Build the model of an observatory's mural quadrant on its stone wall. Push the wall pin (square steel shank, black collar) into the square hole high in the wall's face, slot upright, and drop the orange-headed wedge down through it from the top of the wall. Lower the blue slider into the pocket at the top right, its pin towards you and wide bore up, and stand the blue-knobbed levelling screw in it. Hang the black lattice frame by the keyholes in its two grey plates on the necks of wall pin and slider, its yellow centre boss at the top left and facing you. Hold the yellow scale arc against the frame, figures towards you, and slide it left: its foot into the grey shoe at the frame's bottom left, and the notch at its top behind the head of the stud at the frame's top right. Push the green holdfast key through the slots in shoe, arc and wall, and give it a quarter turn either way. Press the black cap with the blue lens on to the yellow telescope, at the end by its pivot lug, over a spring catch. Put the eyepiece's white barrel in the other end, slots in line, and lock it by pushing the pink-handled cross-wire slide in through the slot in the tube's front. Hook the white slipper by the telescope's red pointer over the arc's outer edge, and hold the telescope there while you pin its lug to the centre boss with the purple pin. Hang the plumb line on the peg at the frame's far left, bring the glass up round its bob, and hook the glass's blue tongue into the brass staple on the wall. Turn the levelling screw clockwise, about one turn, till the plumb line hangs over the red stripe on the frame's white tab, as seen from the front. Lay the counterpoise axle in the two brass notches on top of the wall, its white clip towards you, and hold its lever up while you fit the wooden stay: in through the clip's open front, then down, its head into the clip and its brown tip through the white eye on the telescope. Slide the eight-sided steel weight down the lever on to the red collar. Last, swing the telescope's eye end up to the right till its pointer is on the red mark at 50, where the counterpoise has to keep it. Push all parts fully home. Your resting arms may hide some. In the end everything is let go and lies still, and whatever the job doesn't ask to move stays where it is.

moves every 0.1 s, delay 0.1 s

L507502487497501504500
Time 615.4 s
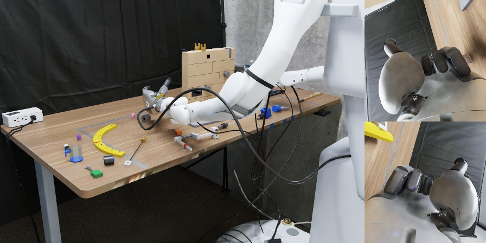C519 R542581688406499465532459415095e668564612 L480590623542492590420545541095e543564490

L514503473494502509500
L516506465492503510500
L517507464492503510494
L517506465492503510494
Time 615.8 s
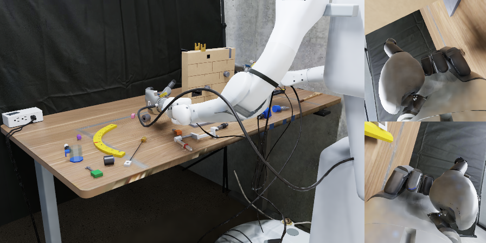C519 R542581688406499465532459415095e668564612 L485591612545505589417538540093e543562480

L517507466492503510500
L519506466491503511500
L520506467491503513500
L517505475493503510500
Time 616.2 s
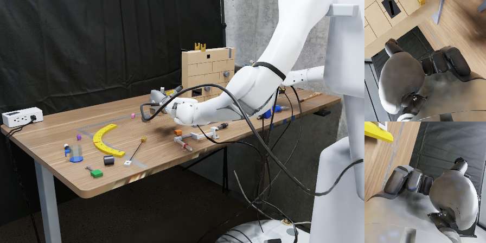C519 R542581688406499465532459415095e668564612 L492593599546523586412528539090e543555466

L518505475492504510494
L522504473490505514494
L524505474490506516495
L526507478490507515500
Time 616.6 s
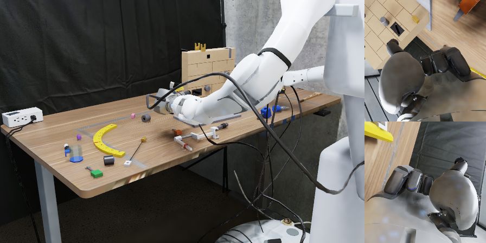C519 R542581688406499465532459415095e668564612 L500594590545541579411516542082e542546456

L526506485490507515500
L525505490491508515500
L526504496491509515493
L525505499491508515493
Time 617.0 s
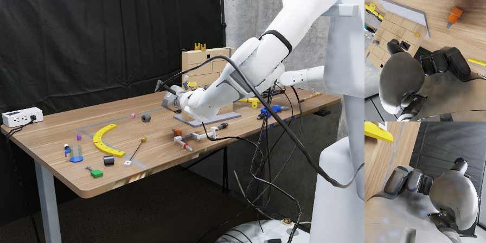C519 R542581688406499465532459415095e668564612 L511597586541563566415501552074e539537451

L526504503491509515495
L526505504491509514500
L526505506491509514500
L528507507491509514500e499501502
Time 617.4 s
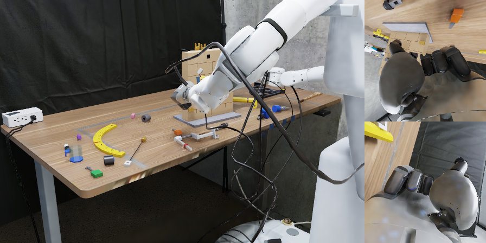C519 R542581688406499465532459415095e668564612 L519599587534577554421492561070e537533451

L527506508490509514493e501505502
L526506508490507513493
L525505508490506514495
L527505508489506513500
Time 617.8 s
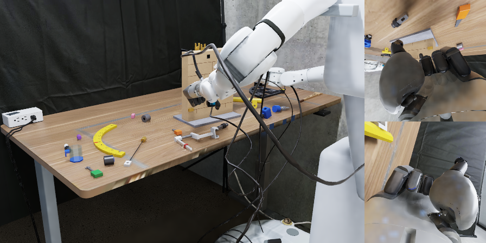C519 R542581688406499465532459415095e668564612 L529603589521591537431487571061e536535453

L526504508488506513500
L524503509488505513500
L522502509488503512494
L522501510488502511494
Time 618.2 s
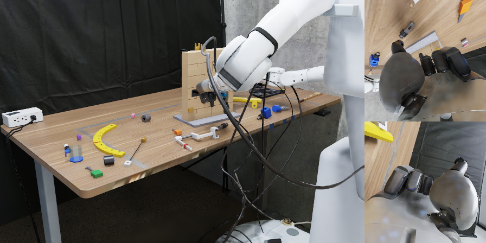C519 R542581688406499465532459415095e668564612 L538607591501599515438489578055e536543461

L521501511488501511495
L520500512488500511500
L518500513487500511500
L516500513487500511500
